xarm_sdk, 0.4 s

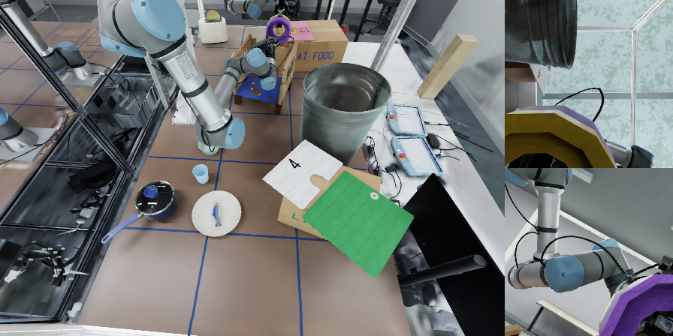R 429 126 410, -3 97 23, 86 -9 50, 9. L 483 142 486, -10 -100 -1, 0 -1 100, 35. Camera 413 -1126 991, -3 57 -82, 100 5 0
right.set_servo_cartesian([428.8, 126.1, 409.7, 65.6, -56.8, -157.7])
right.set_gripper_position(83)
left.set_servo_cartesian([483.4, 142.1, 485.7, 90.4, 0.0, -5.6])
left.set_gripper_position(341)

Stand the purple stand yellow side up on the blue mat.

right.set_servo_cartesian([428.4, 107.4, 404.9, 65.9, -56.7, -158.1])
right.set_gripper_position(304)
left.set_servo_cartesian([484.2, 157.8, 484.9, 90.7, 0.0, -6.0])
left.set_gripper_position(0)
